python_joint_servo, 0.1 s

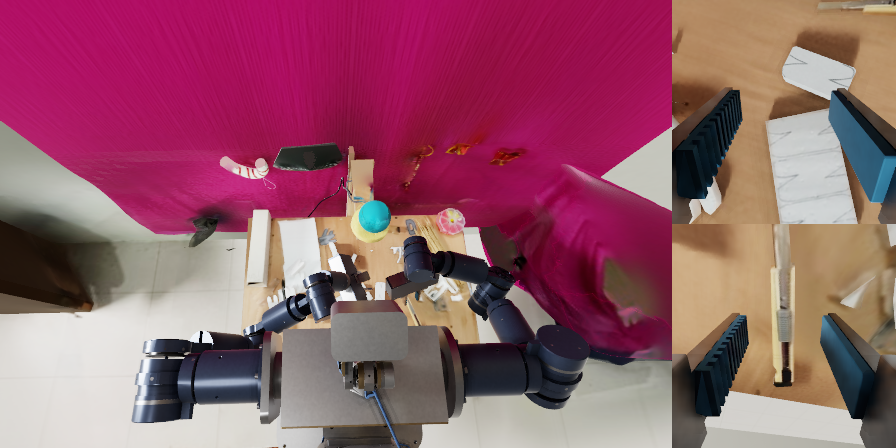R joints 140 -89 20 97 70 -117 -110, 211 -208 52, -33 -11 -94, 33 -94 0, 38. L joints -89 -117 165 -106 8 100 1, 263 -58 96, 15 -50 -85, -95 -32 2, 44. Camera 19 52 1276, 36 -1 -93, -3 -100 1
right.servo_j([2.446, -1.552, 0.355, 1.691, 1.224, -2.050, -1.916])
right.gripper.move(0.038)
left.servo_j([-1.556, -2.037, 2.886, -1.852, 0.148, 1.745, 0.010])
left.gripper.move(0.044)

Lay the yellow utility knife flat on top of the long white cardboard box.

left.servo_j([-1.554, -2.032, 2.886, -1.858, 0.155, 1.740, 0.007])
